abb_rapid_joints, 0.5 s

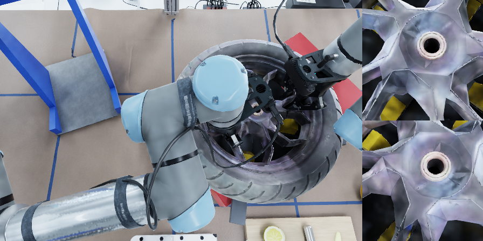R joints 54 -73 111 -90 135 -58, 472 -327 206, -7 19 -98, 95 31 0, 30. L joints -25 -154 -86 -87 -104 -11, 396 -141 208, 9 -19 -98, -91 -42 0, 29. Camera 211 -19 794, 33 -2 -94, -3 -100 1
T_ROB_R: MoveAbsJ [54.3,-73.2,110.9,-89.8,135.0,-57.7], vmax, fine, tool0;
T_ROB_R: g_MoveTo 29.7;
T_ROB_L: MoveAbsJ [-24.5,-153.7,-86.4,-86.9,-104.2,-10.7], vmax, fine, tool0;
T_ROB_L: g_MoveTo 29.2;

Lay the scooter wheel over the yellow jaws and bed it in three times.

T_ROB_R: MoveAbsJ [57.3,-72.1,114.1,-96.4,136.8,-61.1], vmax, fine, tool0;
T_ROB_R: g_MoveTo 29.1;
T_ROB_L: MoveAbsJ [-25.4,-154.5,-90.4,-82.0,-104.9,-10.2], vmax, fine, tool0;
T_ROB_L: g_MoveTo 28.7;
